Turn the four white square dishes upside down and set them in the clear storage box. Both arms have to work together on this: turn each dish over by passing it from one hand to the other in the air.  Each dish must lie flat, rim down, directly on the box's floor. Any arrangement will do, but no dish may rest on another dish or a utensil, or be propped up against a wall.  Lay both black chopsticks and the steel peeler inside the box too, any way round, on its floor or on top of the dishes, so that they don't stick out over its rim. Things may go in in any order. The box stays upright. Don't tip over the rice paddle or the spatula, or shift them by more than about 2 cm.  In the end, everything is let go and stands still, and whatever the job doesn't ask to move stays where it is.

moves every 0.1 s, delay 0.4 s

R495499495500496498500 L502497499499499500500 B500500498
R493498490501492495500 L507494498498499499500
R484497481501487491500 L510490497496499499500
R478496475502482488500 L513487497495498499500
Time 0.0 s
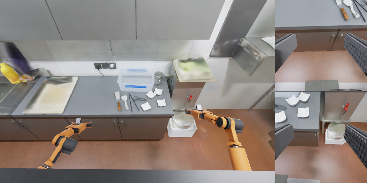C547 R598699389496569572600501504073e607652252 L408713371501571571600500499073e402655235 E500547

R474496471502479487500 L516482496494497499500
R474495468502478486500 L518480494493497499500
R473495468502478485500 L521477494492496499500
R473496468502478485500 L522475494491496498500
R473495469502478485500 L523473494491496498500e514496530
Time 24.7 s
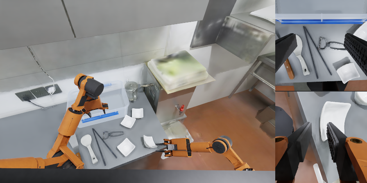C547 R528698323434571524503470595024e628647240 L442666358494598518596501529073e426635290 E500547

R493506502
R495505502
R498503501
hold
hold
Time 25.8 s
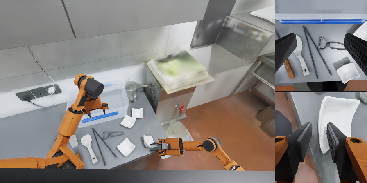C547 R522704326433570523504472596015e622648243 L442666358494598518596501529073e426635290 E500547

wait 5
R505491498 L501499500501501495489
R510482496 L501498499502501490489
R515470495500500501498 L501496497503502484492
R520462494 L502494495503503478500e474511487
R507462499500502505498 L502493494504503475500e471513484
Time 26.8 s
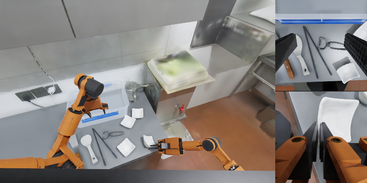C547 R521701325433570524504471596003e624648242 L443665359497598519596498528070e424636289 E500547

R492465503499503508498 L502492495504504474500
R472469509499505513498 L503492495504504473500
R456471515499506518498 L502491495504503473500
R449473517498506520498 L502492494504503473500
R447472517499507520498 L503491494504503473500e483509478
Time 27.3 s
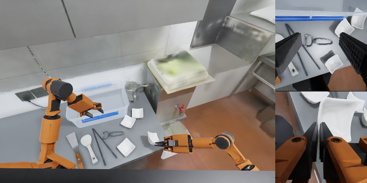C547 R526684324429566525509473596003e626647241 L444662357536590523589459521060e416641282 E500547

R446471518499507520498 L502491494504503473500e483508480
R446471517498507520498 L500491494504504473500
R447471518498507520498 L501490495504503473500
R447471517498507520498 L501490495504503473500
R449472516498507520498 L502491495503503474500
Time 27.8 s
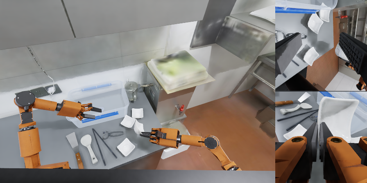C547 R500669333414538534528480594003e610651240 L446657354577559525558420511060e410645272 E500547

R452474515498506519498 L501491496503503475500
R463480512498504514498 L504492497503503480500
R474485508499503510498 L507494499502502486500
R488492504499502505498 L514497502501501493500
R497498501 L520499504500500497500
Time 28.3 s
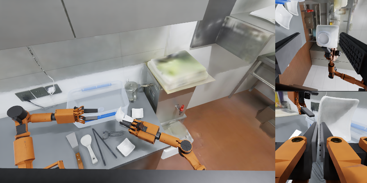C547 R474654343411507545545495589003e587653238 L448652351597514521514401501060e408646268 E500547

L518499503
L513500502e502502497
L509500502e498502496
L507502501
L504500501
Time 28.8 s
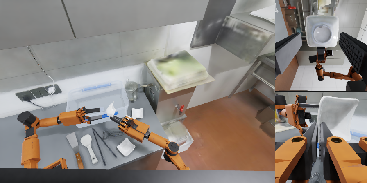C547 R467650345412500547547501588003e576651237 L454650351598499520499400499060e410646268 E500547

hold
hold
hold
L505498500
L511496500500501501500
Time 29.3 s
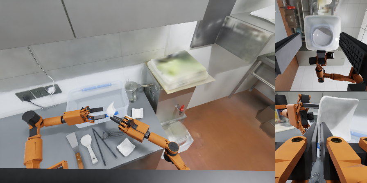C547 R467650345412500547547501588003e576651237 L457650352598500520500400499060e411646268 E500547

L511497500
L508499501
L504500501e497502496
Le495502496
hold
hold
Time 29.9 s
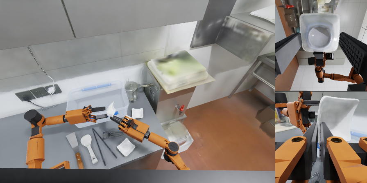C547 R467650345412500547547501588003e576651237 L461649352598500519501400499060e413646267 E500547

hold
L500500500500500500460
L500501500500500500460
L500501500500500500460
L500500499501500500467
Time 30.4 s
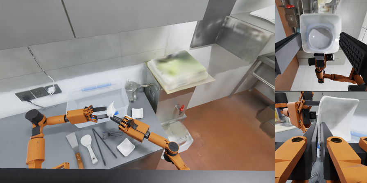C547 R467650345412500547547501588003e576651237 L462649353598501519501400499060e412646267 E500547

L500500500501500500467
L500501500500500500467
hold
hold
hold
